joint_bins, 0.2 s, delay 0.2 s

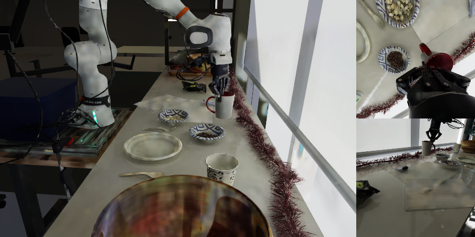R joints -26 11 21 -124 -1 138 30, 577 -46 141, 7 6 -100, 57 82 9, 6. Camera 509 -1140 477, -10 92 -37, 99 10 0

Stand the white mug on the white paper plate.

128 128 128 127 128 129 129 0
